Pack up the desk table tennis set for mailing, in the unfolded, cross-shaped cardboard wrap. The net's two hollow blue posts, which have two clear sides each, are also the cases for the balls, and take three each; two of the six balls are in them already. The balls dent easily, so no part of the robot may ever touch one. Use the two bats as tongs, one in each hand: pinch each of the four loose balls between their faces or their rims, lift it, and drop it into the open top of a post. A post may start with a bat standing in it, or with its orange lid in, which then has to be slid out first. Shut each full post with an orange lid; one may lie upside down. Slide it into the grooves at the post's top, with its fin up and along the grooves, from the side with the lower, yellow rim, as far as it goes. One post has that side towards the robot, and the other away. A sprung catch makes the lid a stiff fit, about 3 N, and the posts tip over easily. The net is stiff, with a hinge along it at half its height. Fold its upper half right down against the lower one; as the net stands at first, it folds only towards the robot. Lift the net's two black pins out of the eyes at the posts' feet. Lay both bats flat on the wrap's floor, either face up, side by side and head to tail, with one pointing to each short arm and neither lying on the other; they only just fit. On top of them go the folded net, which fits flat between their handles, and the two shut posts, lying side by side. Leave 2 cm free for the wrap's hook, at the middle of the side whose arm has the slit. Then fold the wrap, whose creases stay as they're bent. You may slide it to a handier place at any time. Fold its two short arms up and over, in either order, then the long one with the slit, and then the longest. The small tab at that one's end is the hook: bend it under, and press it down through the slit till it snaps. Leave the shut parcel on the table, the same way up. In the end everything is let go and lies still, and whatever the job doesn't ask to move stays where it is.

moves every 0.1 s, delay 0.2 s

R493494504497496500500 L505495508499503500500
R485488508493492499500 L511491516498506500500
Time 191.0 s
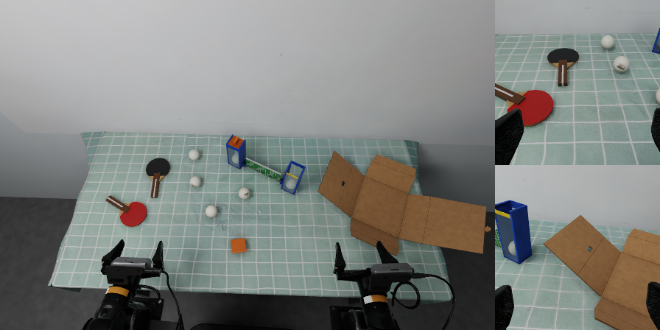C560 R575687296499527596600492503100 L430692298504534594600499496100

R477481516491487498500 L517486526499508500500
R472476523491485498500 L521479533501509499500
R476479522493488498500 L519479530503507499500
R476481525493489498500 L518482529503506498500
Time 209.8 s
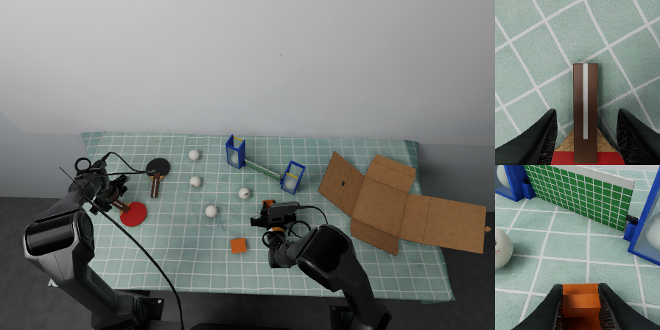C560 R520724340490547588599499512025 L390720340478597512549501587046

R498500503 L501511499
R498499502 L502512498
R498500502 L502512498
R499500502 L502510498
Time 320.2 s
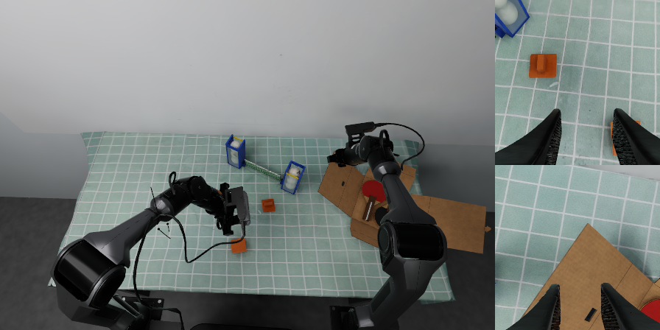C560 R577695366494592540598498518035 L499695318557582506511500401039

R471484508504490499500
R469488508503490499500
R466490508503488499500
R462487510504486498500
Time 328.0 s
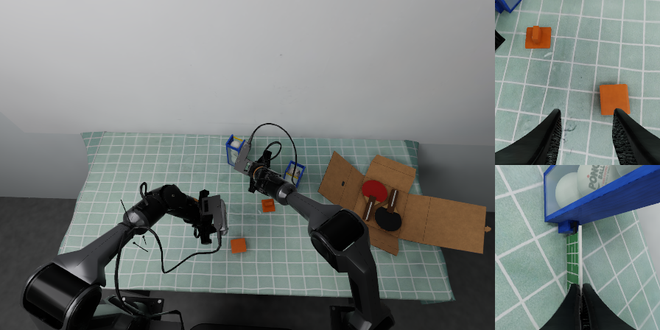C560 R509714368491578562539446574001 L485694312558581508512501401039

R501475498 L497503494
R499469498 L499503495
R494469490 L499503495
R489471481 L499503495
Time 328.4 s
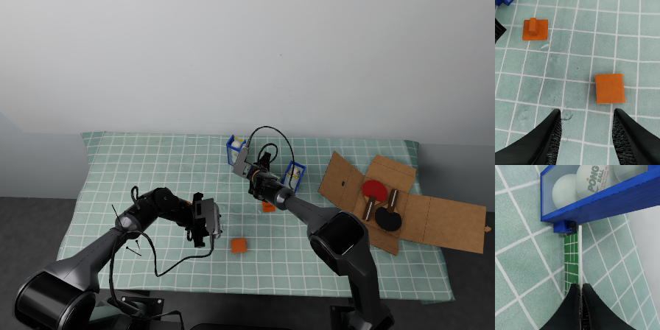C560 R510712367494575565537441572001 L482694311558581508511501401039

R489470471501502505500 L499502496
R494469465499504507500 L499501498
R507466469497507510500
R517463475495510512500
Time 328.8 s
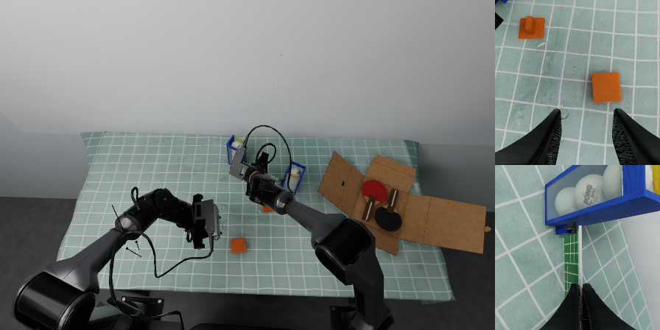C560 R508704361495575566538441571001 L481695309558581507511500401039

R521465481495510513500
R525466483494510513500
R528466483494511513500
R525470486495509512500
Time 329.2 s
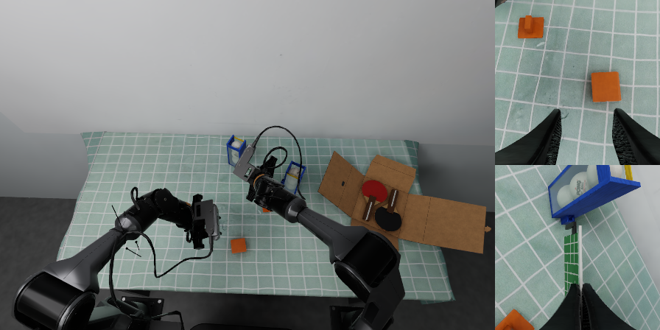C560 R511694352492578562552450569001 L481695309558582506511500401039

R527471487495510512500 L503501503
R529470488495511513500 L507502505
R526475490496510511500 L507502506
R529475493497511512500 L511504511
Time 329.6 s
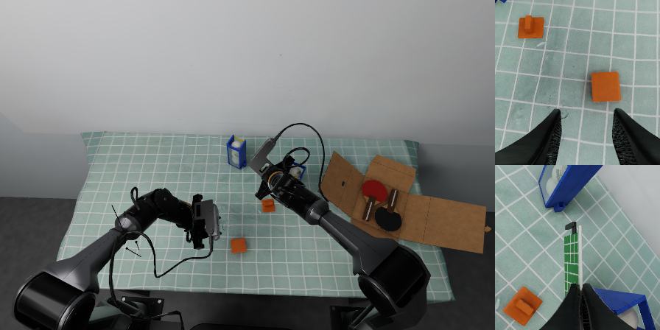C560 R519686348489581558566463565001 L481695309558581506511500401039

R533475494497512512500 L516504515
R529479496497511510500 L515504515501499501500
R532480497497512510500 L517505517
R536482498497513510500 L519506519500499501500
